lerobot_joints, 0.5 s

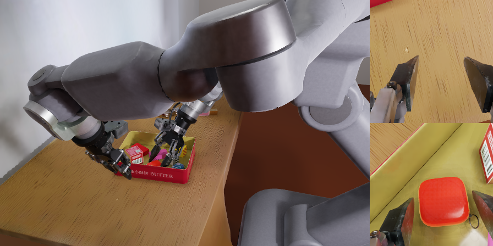R joints -15 67 -61 92 69 -29 30, 426 147 20, 41 50 -76, 77 -63 0, 59. L joints -12 -26 62 -77 -21 -12 73, 436 342 137, -11 -41 -91, -97 26 0, 45. Camera 121 877 643, 24 -83 -51, -96 -28 0
{"right_j1.pos": -15.3, "right_j2.pos": 67.1, "right_j3.pos": -60.9, "right_j4.pos": 92.1, "right_j5.pos": 69.2, "right_j6.pos": -28.7, "right_j7.pos": 29.9, "right_grip.pos": 67, "left_j1.pos": -12.1, "left_j2.pos": -26.1, "left_j3.pos": 61.8, "left_j4.pos": -77.0, "left_j5.pos": -20.5, "left_j6.pos": -12.3, "left_j7.pos": 73.1, "left_grip.pos": 51}

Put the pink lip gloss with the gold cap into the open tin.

{"right_j1.pos": -10.7, "right_j2.pos": 53.2, "right_j3.pos": -60.2, "right_j4.pos": 110.5, "right_j5.pos": 80.8, "right_j6.pos": -32.5, "right_j7.pos": 38.8, "right_grip.pos": 73, "left_j1.pos": -12.1, "left_j2.pos": -26.1, "left_j3.pos": 61.8, "left_j4.pos": -77.0, "left_j5.pos": -20.5, "left_j6.pos": -12.3, "left_j7.pos": 73.1, "left_grip.pos": 51}
